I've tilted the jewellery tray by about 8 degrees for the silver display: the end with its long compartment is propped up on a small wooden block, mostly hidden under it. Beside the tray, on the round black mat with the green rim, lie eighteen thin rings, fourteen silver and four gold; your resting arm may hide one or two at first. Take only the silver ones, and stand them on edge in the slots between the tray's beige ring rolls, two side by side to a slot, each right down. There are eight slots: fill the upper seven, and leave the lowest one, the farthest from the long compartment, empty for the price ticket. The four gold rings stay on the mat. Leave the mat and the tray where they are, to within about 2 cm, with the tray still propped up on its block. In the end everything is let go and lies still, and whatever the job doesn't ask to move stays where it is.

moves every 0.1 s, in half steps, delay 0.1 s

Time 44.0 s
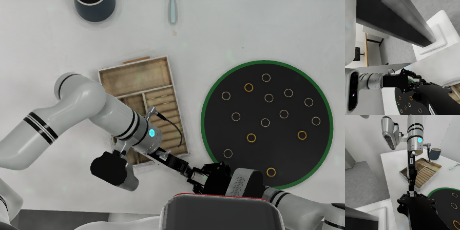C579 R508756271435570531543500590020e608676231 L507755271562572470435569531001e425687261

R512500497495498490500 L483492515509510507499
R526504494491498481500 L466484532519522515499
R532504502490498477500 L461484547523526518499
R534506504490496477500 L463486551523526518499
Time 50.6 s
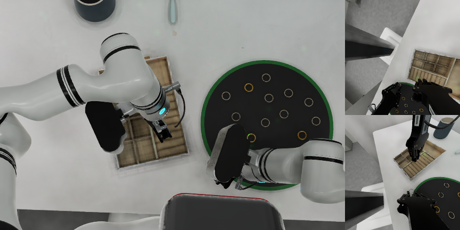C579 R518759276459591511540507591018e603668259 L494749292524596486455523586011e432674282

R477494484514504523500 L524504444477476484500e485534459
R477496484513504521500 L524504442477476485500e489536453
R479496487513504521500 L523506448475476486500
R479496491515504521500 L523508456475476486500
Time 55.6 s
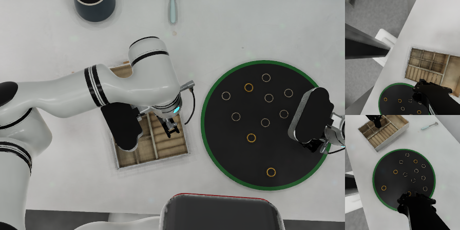C579 R568761296486598516547492588024e615642265 L495751298511599495457509590001e441673286

R529506516487500487500 L500502528515518513499
R519506511487498489500 L502504524515518511499
R518506507485498489500 L503506518515518511499
R514506505487498489500 L505508512515516509499
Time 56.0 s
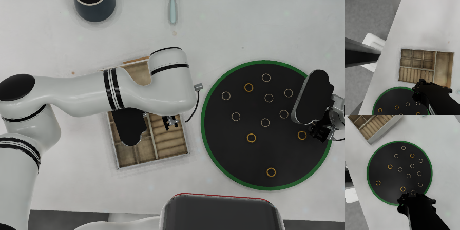C579 R574762299495600507545496589024e609640271 L494752304502600506468495595001e446671288

R510506505489498491500 L505508508513514507499
R502504502494498496500 L506504504506508504499
R504504502496500498500 L506506502502504502499
R508506501 L504510500502504502499
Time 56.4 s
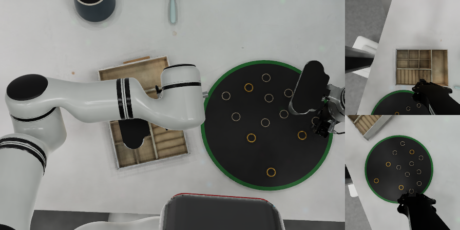C579 R576762300499600501544500590024e605641275 L494754305498599512476487596001e449671288

R504506502498500498500 L504506498
R500508500 L504506498
R500512498 L502510500e502492506
R500510498 L502510498e503490508
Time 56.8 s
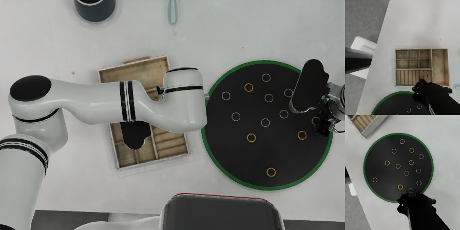C579 R577764301500600500543500590024e604642275 L494756305497599513478486597001e449672288

R502506498
hold
hold
hold
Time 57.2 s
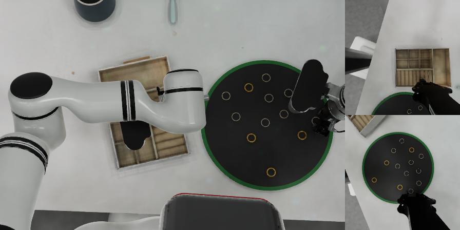C579 R577765301500600500543500590024e604643275 L494756305497599513478486597001e449671288

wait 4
R500502500
R500504500 L500502500
R498506500 L500504500
R500506500 L498504500
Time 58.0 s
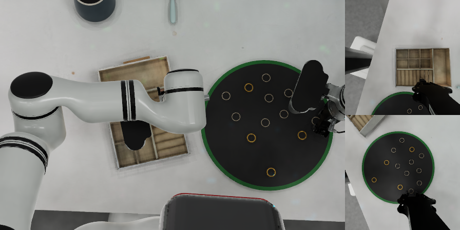C579 R577765301500600499543500590024e604643275 L494756305497599513478487597001e450671289

R500506500 L498506500
R500506500 L498506500
R500504500 L498506500
R502504500 L500508500e502492506
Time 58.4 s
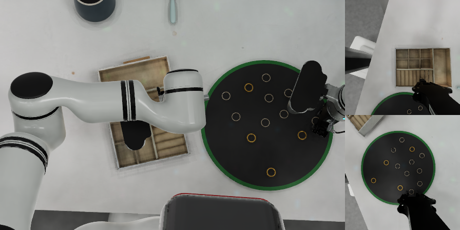C579 R577766301500600499544500590024e603644275 L494757305497599513478486596001e450671289

R502504500 L500506500e502492506
hold
hold
hold
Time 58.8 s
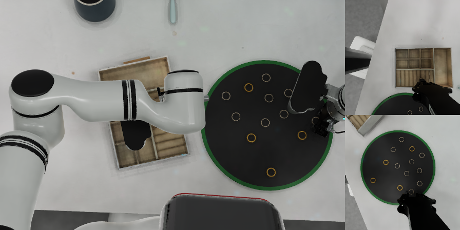C579 R577767301500600499544500590023e603645275 L494758305497599513478487597001e450670289

hold
R500502498500500498495 L500506502502500500506
R500504498500500498495 L500510502
R500504498500498500492 L498514502
R500504498500498500492 L498512500
R500502498500500500494 L498508500
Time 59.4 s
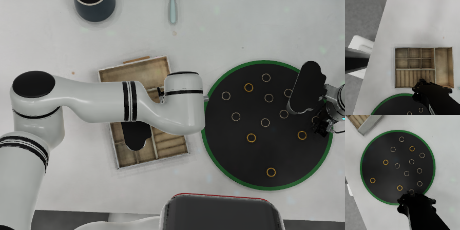C579 R577767301501600500543500590018e603645275 L494760306497599514478486596001e450670289

R500502498500500500495 L500504498
R500502498500500500495
R500502498500500500506
hold
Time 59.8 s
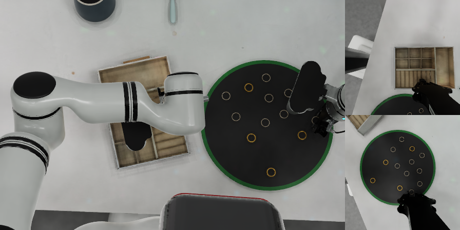C579 R577767301501600500543500590018e603645275 L494760306497599514478486596001e450671289

hold
hold
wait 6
R500490498500498506500 L500496500500500500514
R500478498503496512500 L500492498500500500509
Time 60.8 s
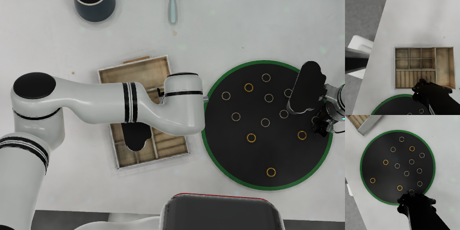C579 R577767301500600500543500590018e603644275 L494760306497599514478486596003e450671289

R481474491505496514500 L502474498494494494505
R461476481505496514500 L502456498487488489500
R444482474505494516500 L498462498487486489500
R444486476507494516500 L496472494487486489500
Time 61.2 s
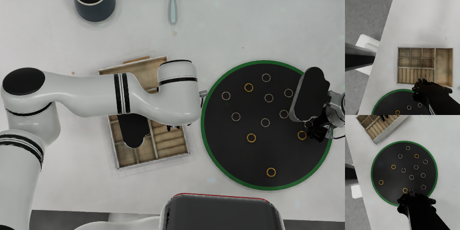C579 R570762298490599502539502592018e608642272 L495755304502600508473493596011e447669290

R444492474505494516500 L499482486487486487500
R444494474505494514500 L499486482487484489500
R442494474505498514500 L501490478487484489500
R438494472505496516500e511522481 L503490478487486487500
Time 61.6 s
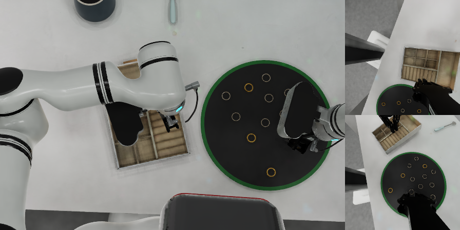C579 R558760292479598505537503593018e611643269 L495751301510599499463505593011e441669289

R438496470505496516500e511528477 L502492476487486487500
R438496470505496516500 L504494476485484489500
R436496472505496516500 L504496476485484489500
R436496472505500516500 L505498478487484489500
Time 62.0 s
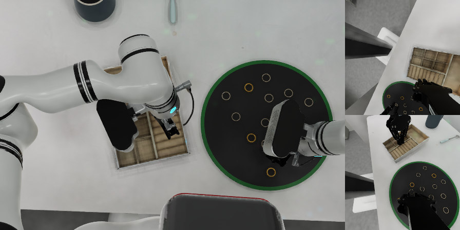C579 R546760287468594508534503594018e612648265 L496749295519598490455517588011e436670287

R436496470505500516500 L504498476485484489500
R438496470505498516500 L506498476485484489500
R438496472505500516500 L505500478487484489500
R436496472507502516500 L505500478485484489500
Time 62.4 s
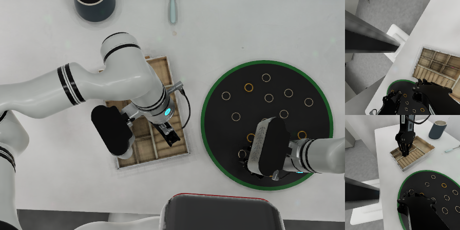C579 R533759281458590512534503594018e613656259 L498749290528594483448530580011e432673284

R436496470507504516500 L506500476485484489500
R438496472505504516500 L507500478485484491500
R446496478505504516500e491540454 L506500476485484491500
R455494481507504516500 L507502478485482491500
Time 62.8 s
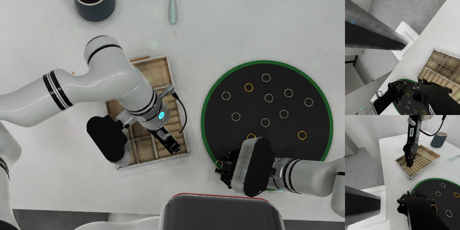C579 R521758276449584517536503593018e612666249 L499749284537590477443542571011e428676279

R463496484509506513500 L506504476485482491500
R467496486507506514500 L509504477485482491500
R473496490507506516500e495518452 L511504477485482491500
R480498493509506513500 L511504477485482491500e491524462
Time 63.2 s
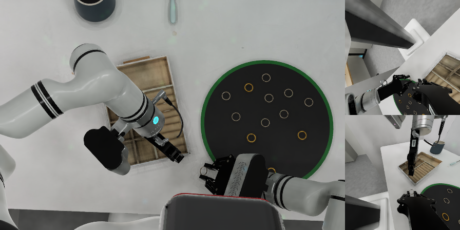C579 R513757273441577524539502592018e610673238 L500750279545585473438552559011e425679274

R485500493507506512500 L511506477485482491500e493524460
R484496495507506512500 L510510475485484491500
R488498497505504508500 L513508481485482491500
R486498495 L513508485485482491500
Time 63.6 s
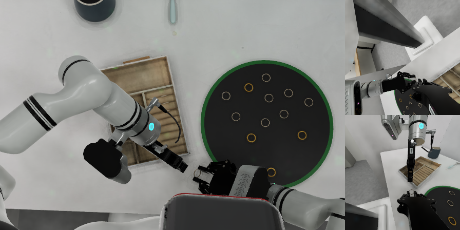C579 R510757272436571530543501590018e609675229 L502751274554579470436562546011e423683267

R486496497 L511508491487484493500
R486496497 L510508495489486493500
R490496501 L510508497494490494500
R496498500 L508510497496492498500
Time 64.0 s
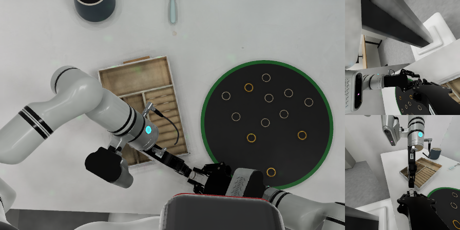C579 R508756271435570530543501590018e608677227 L504753272561573470435568534011e423685262

L508506499
L506508500
L506510500
L504508500
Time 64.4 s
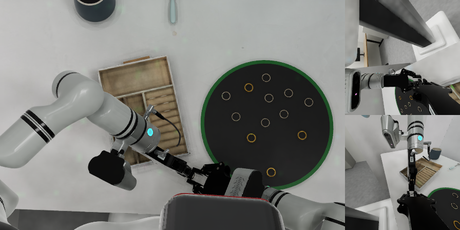C579 R507756271435570530543501590018e607677227 L506754271562572470435569532011e424686261

L502504502
hold
hold
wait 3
L500500502500500500489
